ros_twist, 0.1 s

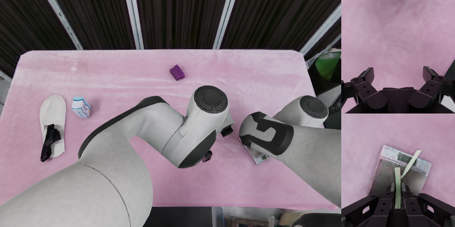R 452 -353 54, -1 -1 -100, -80 60 1, 8. L 402 -84 152, -3 0 -100, -87 -49 3, 85. Camera 220 -14 861, 38 2 -93, 7 -100 0

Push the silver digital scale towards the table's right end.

right_twist: {linear: {x: 0.003, y: 0.000, z: 0.000}, angular: {x: 0.02, y: -0.02, z: 0.00}}
right_gripper: {position: 0.049}
left_twist: {linear: {x: -0.028, y: 0.078, z: 0.038}, angular: {x: -0.02, y: -0.01, z: -0.88}}
left_gripper: {position: 0.085}
